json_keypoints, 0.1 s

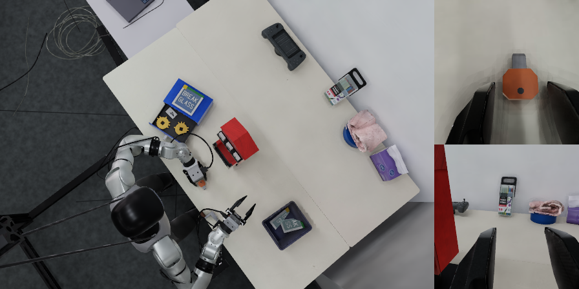R 314 -176 201, 97 20 15, 20 -98 1, 34. L 217 -1 16, -10 -76 -65, -99 11 3, 39. Camera 229 -99 1504, 9 12 -99, 80 -60 0
{"right": {"points": [197.9, -199.9, 183.0, 308.7, -149.3, 200.5, 319.6, -202.7, 201.0]}, "left": {"points": [228.5, 89.5, 93.5, 187.5, 1.6, 16.9, 246.0, -4.5, 15.3]}}

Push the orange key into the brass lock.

{"right": {"points": [198.1, -200.0, 183.0, 309.0, -150.0, 200.7, 319.6, -202.3, 201.1]}, "left": {"points": [228.7, 86.4, 89.8, 187.3, -1.4, 13.1, 247.0, -7.6, 11.5]}}
